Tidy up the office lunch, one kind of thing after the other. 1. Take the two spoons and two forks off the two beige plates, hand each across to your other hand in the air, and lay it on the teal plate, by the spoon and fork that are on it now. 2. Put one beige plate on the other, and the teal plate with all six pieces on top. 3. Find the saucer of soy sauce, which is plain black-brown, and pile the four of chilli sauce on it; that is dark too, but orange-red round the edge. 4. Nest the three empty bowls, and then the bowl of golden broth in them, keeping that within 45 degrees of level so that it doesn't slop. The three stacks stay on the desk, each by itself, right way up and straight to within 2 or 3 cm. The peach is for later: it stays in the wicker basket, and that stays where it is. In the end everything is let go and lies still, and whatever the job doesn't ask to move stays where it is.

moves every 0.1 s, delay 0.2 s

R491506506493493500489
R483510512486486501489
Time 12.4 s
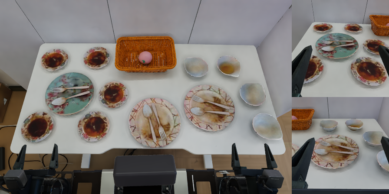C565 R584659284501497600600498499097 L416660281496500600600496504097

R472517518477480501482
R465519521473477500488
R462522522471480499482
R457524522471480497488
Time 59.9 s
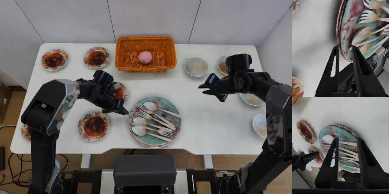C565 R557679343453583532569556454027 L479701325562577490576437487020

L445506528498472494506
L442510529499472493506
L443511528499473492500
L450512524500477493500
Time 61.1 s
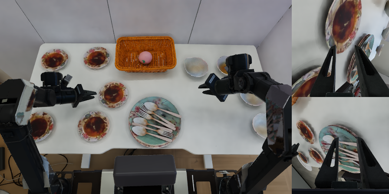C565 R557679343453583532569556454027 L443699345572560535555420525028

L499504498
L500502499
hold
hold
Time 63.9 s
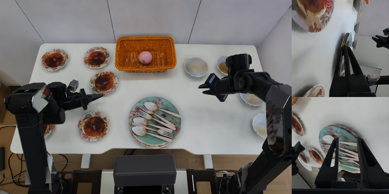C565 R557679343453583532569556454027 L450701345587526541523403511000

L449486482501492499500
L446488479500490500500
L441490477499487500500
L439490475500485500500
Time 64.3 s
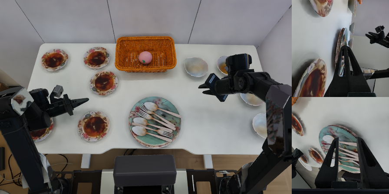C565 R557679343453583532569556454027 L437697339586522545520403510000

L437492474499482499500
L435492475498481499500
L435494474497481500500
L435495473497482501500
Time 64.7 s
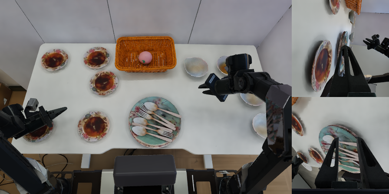C565 R557679343453583532569556454027 L413694325576524561519403515000

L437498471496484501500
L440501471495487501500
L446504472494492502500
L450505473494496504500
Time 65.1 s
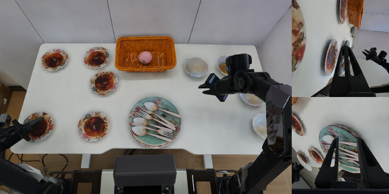C565 R557679343453583532569556454027 L392693314562528573518404521000

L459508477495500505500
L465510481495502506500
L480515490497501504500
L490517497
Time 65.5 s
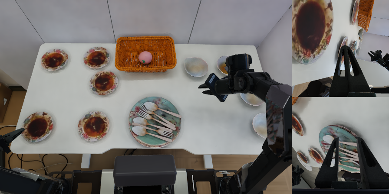C565 R557679343453583532569556454027 L376696303559537571523407530000

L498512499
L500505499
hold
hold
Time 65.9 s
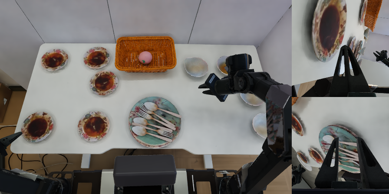C565 R557679343453583532569556454027 L372701301559540570524408532000

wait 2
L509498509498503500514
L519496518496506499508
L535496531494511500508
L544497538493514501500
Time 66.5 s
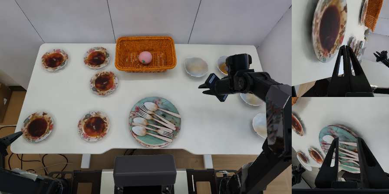C565 R557679343453583532569556454027 L373701303559541569525409533006

L553498544494516504509
L556499547494517505507
L560499550497517507510
L561500552498515508506
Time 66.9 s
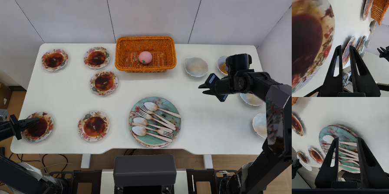C565 R557679343453583532569556454027 L389700318569549554531413539015

L561500553501513509509
L560501552502510508506
L555501549503507507500
L552500545504504506500
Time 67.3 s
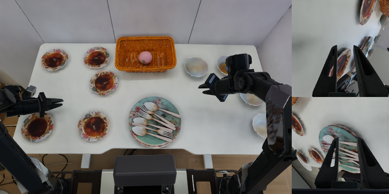C565 R557679343453583532569556454027 L410701339571558540545419537026

L542501537504502504500
L535501530504501503500
L519501516
L508501506
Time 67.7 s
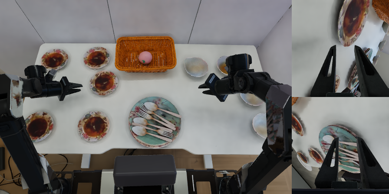C565 R557679343453583532569556454027 L427701356568561540552421532028

L502501501
hold
hold
hold
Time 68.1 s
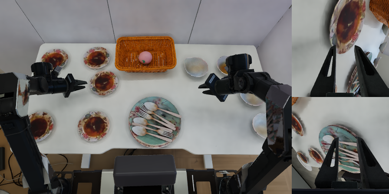C565 R557679343453583532569556454027 L431701359568562541553421531028

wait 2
L502503500
L504506500499500500500
L507516499
L510525498
L513527497
L513524498
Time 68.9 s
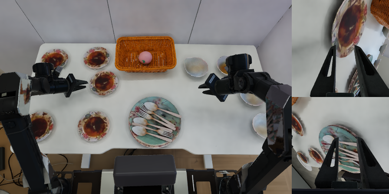C565 R557679343453583532569556454027 L431703360567561542553421531028

L513513501499501500494
L513506503500501500494
L511503503500501500494
L509503503
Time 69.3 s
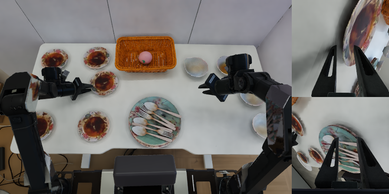C565 R557679343453583532569556454027 L435711360567562541553421532026

L506502502500501500479
L503501500500501500480
L498497498502500496492
L493495495503500493493
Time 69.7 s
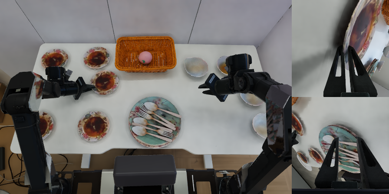C565 R557679343453583532569556454027 L438712361568562540553421531008

L490491493505500488494
L488488492506499485495
L488485493508498483500
L491481493509499481500
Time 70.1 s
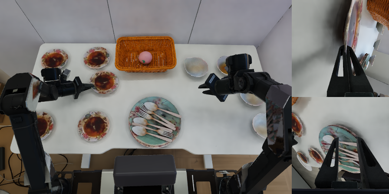C565 R557679343453583532569556454027 L437707361575549544543413523003

L483480488508499486500
L474482481507499491500
L463483474504497495499
L458483471503495497499
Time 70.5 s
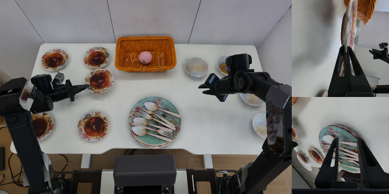C565 R557679343453583532569556454027 L433701357583527548523404515002

L453484466500492498499
L450487463500490499499
L447489459499487499499
L445490458499484499499
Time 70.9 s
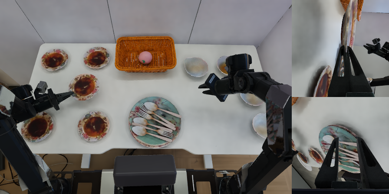C565 R557679343453583532569556454027 L417697344581523555519403512002

L445492457497483500499
L446493457496484500499
L447495459496486501499
L448497459495487501499
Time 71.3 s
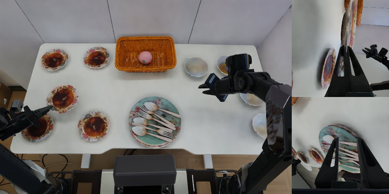C565 R557679343453583532569556454027 L398695326569526567518403518002

L453501461494491501499
L457503463494495503499
L465507469495499504499
L470509474495501505499
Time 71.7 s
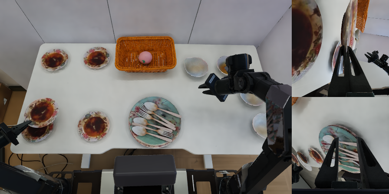C565 R557679343453583532569556454027 L381694310560533573520406527002

L483513486497500503499
L493516496
L500510500
L502503500
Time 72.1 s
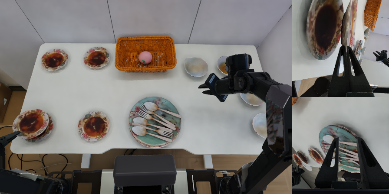C565 R557679343453583532569556454027 L371699301558541570526409532002

hold
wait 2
L500502501
L501506501
L502510500
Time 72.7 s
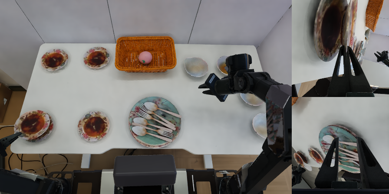C565 R557679343453583532569556454027 L372701301558541571525409532002

L503513500
L503511501494501505514
L502509501488501511507
L502505502480502520513
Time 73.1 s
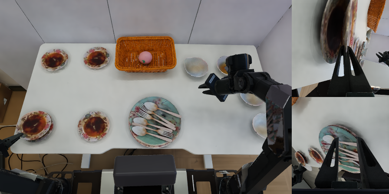C565 R557679343453583532569556454027 L372705301557542570526409533003

L502506502475501525507
L503503503483502520508
L503500503491503512500
L500502498495501505500
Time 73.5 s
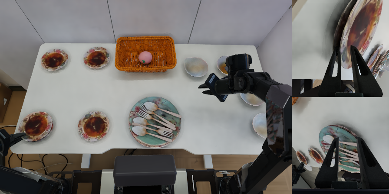C565 R557679343453583532569556454027 L372708301544573553545431557017

L496500496
L492499491
L488499487
L486489486
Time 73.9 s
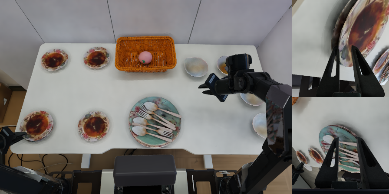C565 R557679343453583532569556454027 L372708300539579548550438561019

L488481488
L506479494500501499500
L522481498500503499500
L546488502500507496505
